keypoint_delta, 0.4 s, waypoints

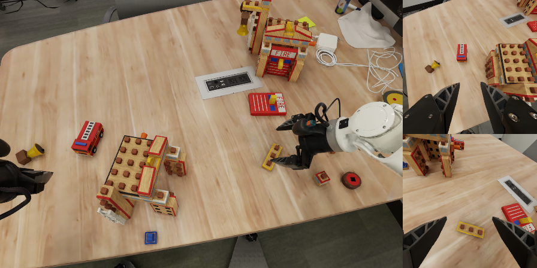R 219 616 331, -57 77 27, 27 -14 95, 89. L -360 520 206, 10 86 50, 98 -1 -18, 41. Camera 744, 0 86 51, 100 0 0

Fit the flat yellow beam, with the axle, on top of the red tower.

R548570490463469529523501515 L500500500503500499494499501
